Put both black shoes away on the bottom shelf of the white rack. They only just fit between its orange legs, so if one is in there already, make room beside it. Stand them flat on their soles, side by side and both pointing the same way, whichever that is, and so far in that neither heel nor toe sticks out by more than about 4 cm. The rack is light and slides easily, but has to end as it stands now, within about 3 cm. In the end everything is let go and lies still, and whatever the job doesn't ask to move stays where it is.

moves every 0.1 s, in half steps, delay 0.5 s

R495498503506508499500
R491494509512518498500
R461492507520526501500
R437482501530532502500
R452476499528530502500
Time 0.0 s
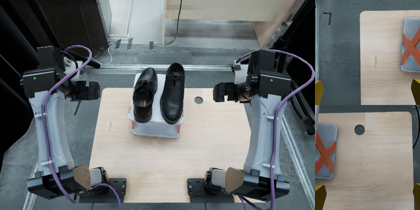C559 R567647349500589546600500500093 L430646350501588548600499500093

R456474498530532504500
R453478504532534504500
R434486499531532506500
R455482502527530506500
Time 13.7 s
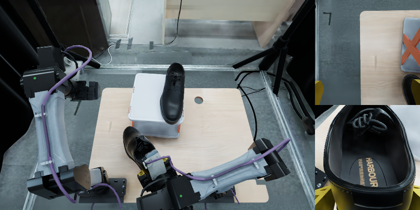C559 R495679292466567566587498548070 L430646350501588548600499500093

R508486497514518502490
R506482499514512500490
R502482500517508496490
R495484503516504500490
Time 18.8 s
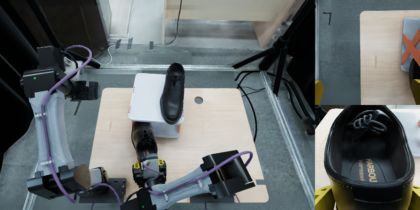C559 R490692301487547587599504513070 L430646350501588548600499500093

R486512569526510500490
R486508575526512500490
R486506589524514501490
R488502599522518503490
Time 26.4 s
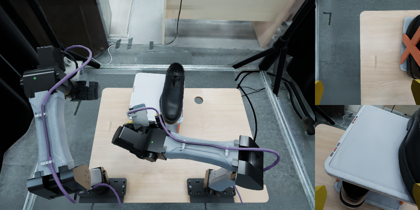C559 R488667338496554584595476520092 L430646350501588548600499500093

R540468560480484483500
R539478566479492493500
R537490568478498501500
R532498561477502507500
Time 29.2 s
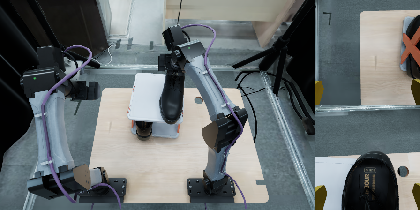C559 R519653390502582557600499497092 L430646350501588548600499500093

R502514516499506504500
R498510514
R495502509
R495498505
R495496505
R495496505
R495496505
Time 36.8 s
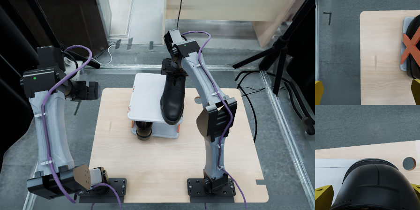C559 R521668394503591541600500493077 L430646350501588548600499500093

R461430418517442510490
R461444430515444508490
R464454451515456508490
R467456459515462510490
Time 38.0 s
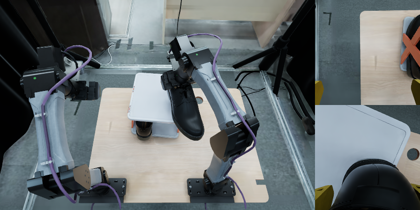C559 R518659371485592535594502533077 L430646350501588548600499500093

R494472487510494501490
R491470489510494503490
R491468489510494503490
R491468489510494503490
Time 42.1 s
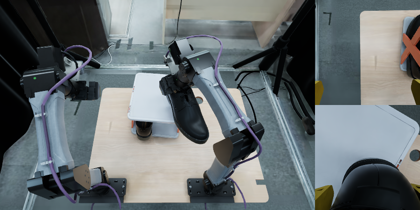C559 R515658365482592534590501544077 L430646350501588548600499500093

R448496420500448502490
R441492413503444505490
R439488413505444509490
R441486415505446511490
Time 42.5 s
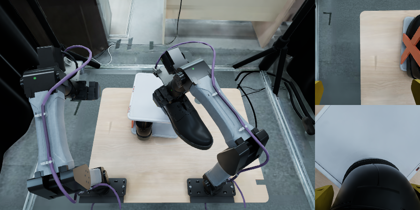C559 R508658354476592529579501562077 L430646350501588548600499500093

R454486441504460513490
R458492440502460512490
R459498434502458512490
R462498440502464512490
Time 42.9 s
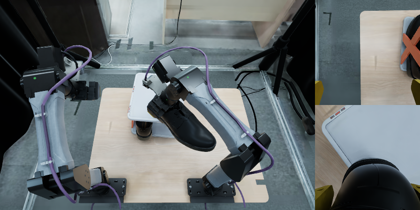C559 R501659343470593523561500579077 L430646350501588548600499500093

R465500435502458514490
R469504435504454515490
R473514434505446511490
R476516436505442511490
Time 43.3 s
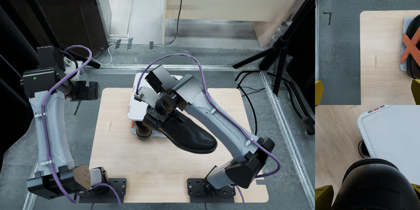C559 R495659333465592517544500590077 L430646350501588548600499500093

R483518445507442511490
R487520450507442511490
R491522448507440509490
R491526446507440509490
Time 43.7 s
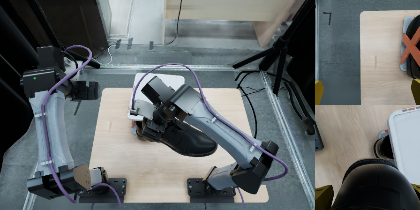C559 R492662322461592509525501597077 L430646350501588548600499500093

R496534443507440509490
R500538439505440509490
R503540438505440511490
R503544438502440512490
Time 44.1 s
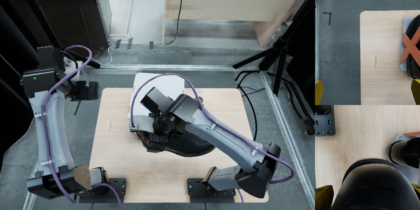C559 R492668314461592499499500600077 L430646350501588548600499500093

R503548436502440512490
R505548436500440512490
R505548434500442514490
R505550434498442516490
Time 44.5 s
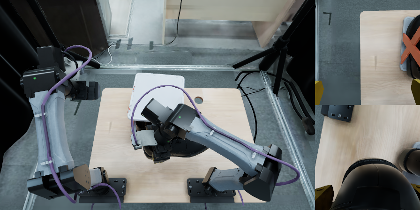C559 R495675306464593490472499596077 L430646350501588548600499500093

R499530451498458516490
R496532453496460516490
R497536449496460516490
R498534453494466513490
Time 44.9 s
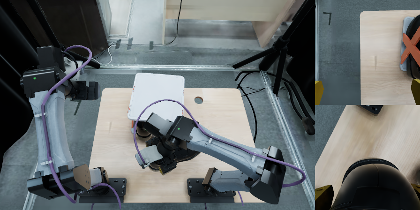C559 R498685296468593481447499585077 L430646350501588548600499500093

R500542456493470509490
R497546463493474509490
R494538469495478509490
R495540477495484505490
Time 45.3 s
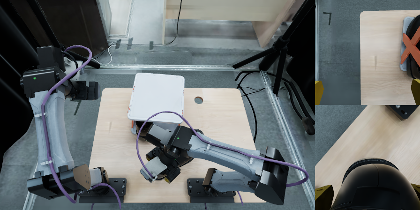C559 R501693289471592474430498572077 L430646350501588548600499500093

R493538489497490506490
R493534491497494504490
R495530493496496501490
R495524495
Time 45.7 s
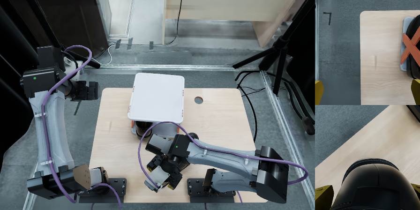C559 R503701283474592469421499561077 L430646350501588548600499500093

R495528495
R497530494
R497530492494496499490
R495526493494496499490
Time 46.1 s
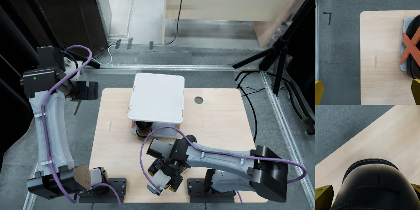C559 R504707282475591468419498558077 L430646350501588548600499500093

R499514490494496497518
R506506487493496495518
R508502487493496495516
R508502487493496495500
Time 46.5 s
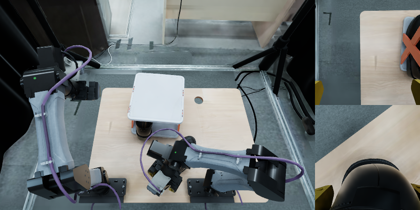C559 R504710282474591468419497558077 L430646350501588548600499500093

R506500489492496497500
R508502487493498495500
R508504487493498493500
R508504487493498493500
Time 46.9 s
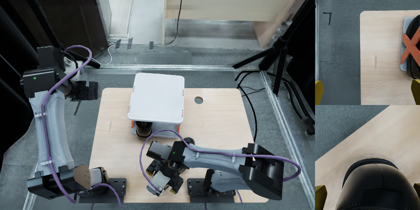C559 R504712282475591468419498558092 L430646350501588548600499500093

R510504487493498493500
R510504489493498493500
R510504489493498493500
R508504489493498493500
R508504489493498493500
R508504489493498493500
R510504489493498493500
R508504489493498493500
R508504489493498495500
R508504489493498495500
R508502489493498495500
R508502489493498495500
R508502489493498495500
R508502489493498495500
R508502489493498495500
R508502489493498495500
R505500491494500497500
R503498492
R501498494
R501498494
R501498494
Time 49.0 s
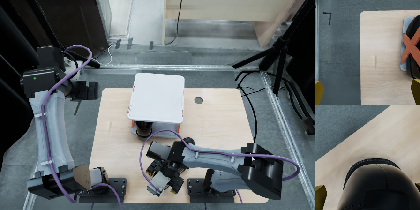C559 R504713281477592467418500558093 L430646350501588548600499500093

R501498494
R501498494
R501498494
R503488496498500498500
R504478499
R507456505501498494500 L504502499504496501500
R513436510501498492500 L508502497510492499500
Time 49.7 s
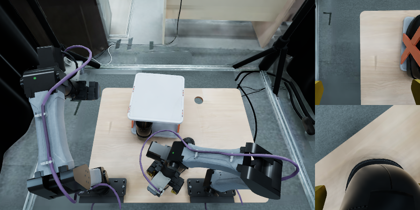C559 R505713281477592467418501558093 L430646350501588548600499500093

R518418519505502493500 L525512481513488496500
R525412524507506493500 L539514467517486494500
R531430522507506493500 L536508471519488495500
R536444529511510491500 L537510469519486493500
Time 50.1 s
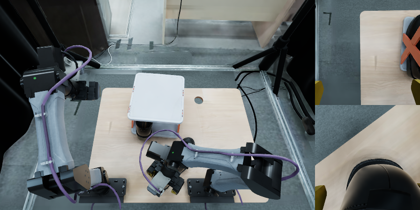C559 R505712281478591466418502557093 L430646350501588548600499500093

R541452536515514492500 L541516469519486493500
R540450546519516493500 L548526462517486490500
R541452556523518495500 L548524458517486490500
R542458560527520496500 L544522460519486491500
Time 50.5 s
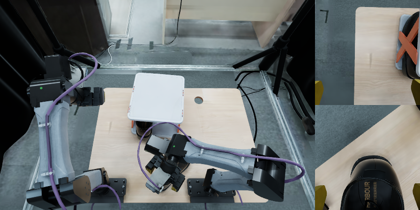C559 R505699282478592466419502558093 L435650345503587549600496503093

R546464561527522496500 L541522463519486491500
R548462565529524496500 L541526463519488491500
R547460571531524498500 L539526463519490491500
R544466565529522498500 L532522472517490492500
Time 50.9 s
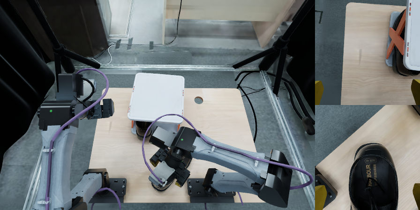C559 R508691287478593472423501564093 L444654337506584554600491504093

R546466565529524496500 L522526471515490496500
R547462567531526496500 L517530466512492500500
R540464562527522498500 L510530471510492501500
R541462566528526500500 L509526475514494502500
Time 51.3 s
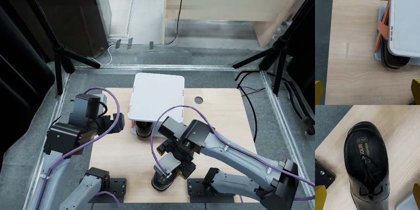C559 R514686295475596484432494573093 L454660327511580559599486500093

R544460573530530500500 L509526475516494502500
R538464564528524500500 L502524482514494504500
R539462568526528500500 L506524483518496504500
R540460574526534500500 L508524483522496503500
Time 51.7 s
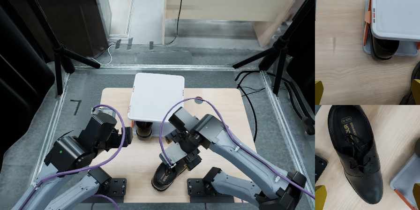C559 R519681304473596498443486581093 L462665319518577562598483492093

R536466563522530499500 L506520485520500505500
R536464563523530497500 L510520485524498501500
R541462568522534499500 L518520484528500500500
R538464564522532499500 L519520482526504504500
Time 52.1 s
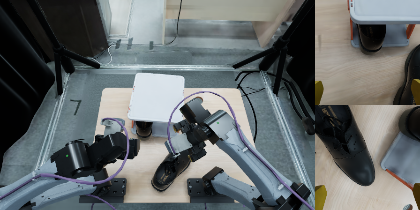C559 R525677313473596510455478587093 L468669313524574563597483483093

R538466564520532499500 L522518485525500497500
R532466561520530499500 L528512484526498489500
R535460567522534501500 L543516470528508488500
R532466561520530501500 L535512479524504489500
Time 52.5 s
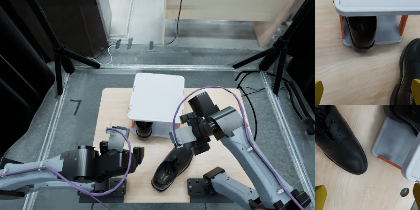C559 R529672319474595519468473591093 L474673307531570565595483473093

R534464561522530501500 L537512479526504487500
R536462563522532501500 L543512470526508485500
R543456569524536501500 L550520456530514488500
R536462561522530499500 L541514469526510489500
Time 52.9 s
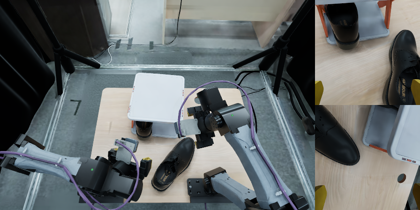C559 R534669325477594527480469593093 L481677300538565566591483463093

R534462559522528499500 L541514469526508487500
R533464557522526501500 L543514468528510486500
R536462560522528501500 L546518462530514488500
R531466555522524499500 L536514475526510489500
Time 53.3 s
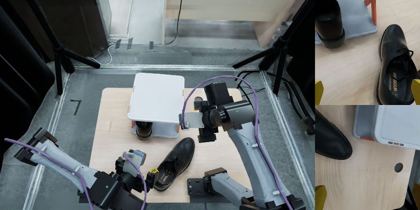C559 R539666330479592532492466594093 L488682293544559567588486455093

R524470548520520499500 L528512486522508489500
R522472543518518498500 L523508491521508491500
R523472541518516498500 L519512493523508495500
R523472541518516498500 L517510496523508497500
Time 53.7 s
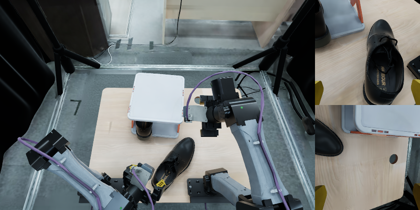C559 R543663334482591537502462593093 L495687285549553569585490448093

R519474539518514498500 L512506500521508497500
R516478532514512498500 L507504507520506499500
R515484526512510498500 L503506510520506503500
R513488520510510497500 L498506514522504505500
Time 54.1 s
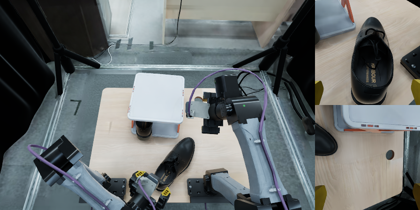C559 R544661336483590540507461592093 L499692281552548570583492444093

R514488518510510497500 L496504516522504505500
R514492518508510497500 L496496514520504505500
R514494516506508497500 L496490512516504504500
R514494516506510497500 L496488512516504504500
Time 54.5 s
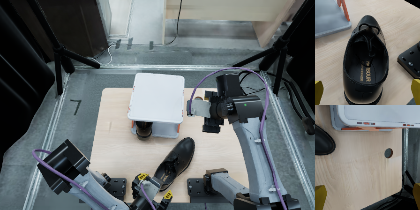C559 R545661337484590541509460591093 L501695279554546570582492443093

R514494516506508497500 L497488510516504504500
R514494516506508497500 L497488510516504502500
R514494516506510497500 L497488510516504502500
R514494516506510497500 L496488512516504502500
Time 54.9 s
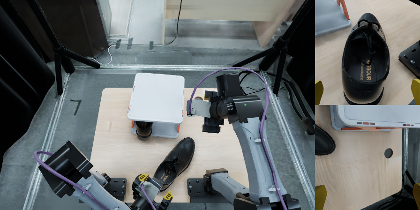C559 R545661337484590541509460591093 L502696279554546571582493443093

R514494516506508497500 L496488512516504502500
R514494516506508497500 L496488512516504502500
R514494516506508497500 L496488512516504502500
R514494516506508497500 L496488512516504502500
R514494516506508497500 L496488512514502502500
R512494516506508497500 L494492511512502504500
R510494516506506497500 L495494509510502503500
R506494515506506497500 L493496507507500505500
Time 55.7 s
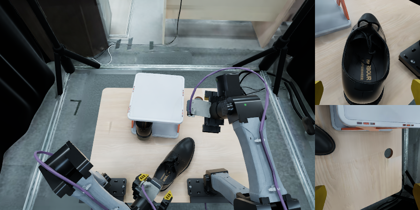C559 R545661337484590541509460591093 L502696279554546571581494442093

R504494515506504499500 L493496507507500505500
R504494515506504499500 L493496507505500505500
R502494514506504499500 L495496507505500505500
R502494514506504499500 L495496507506500503500
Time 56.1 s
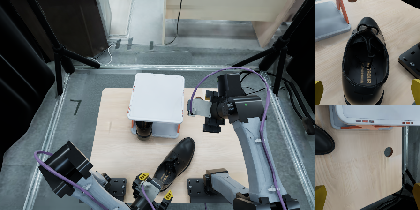C559 R546661337484590541510460591093 L502695280555543572581495441093

R502492514506502499500 L495496505506500503500
R502492514506502499500 L493496505506500503500
R502492512506502499500 L493498505506500503500
R502492512508502499500 L493498507506500503500
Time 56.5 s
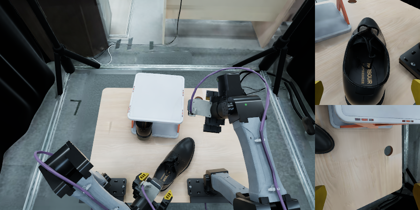C559 R546661337485590541511460591093 L502695280555543572581496441093

R502492512508502499500 L493498507506500503500
R502492512508502499500 L493498507505500505500
R502492512508502499500 L493498507505500505500
R502492512506502499500 L493498507
R501492510506502499500 L493498505
R501494506 L493498505
R501494506 L495498505
R499496504 L495498505
